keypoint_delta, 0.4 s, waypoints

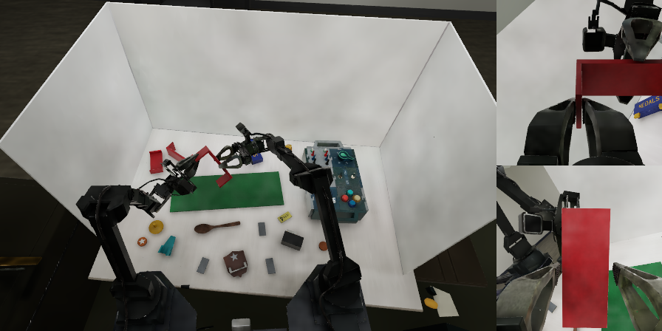R -104 836 600, -91 4 -41, -34 51 79, 66. L -180 797 592, 61 -14 78, 54 79 -27, 6. Camera 1059, 0 82 57, 100 -1 0

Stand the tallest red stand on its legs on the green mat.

R499499500487522531514481468 L500500500496495502503504499
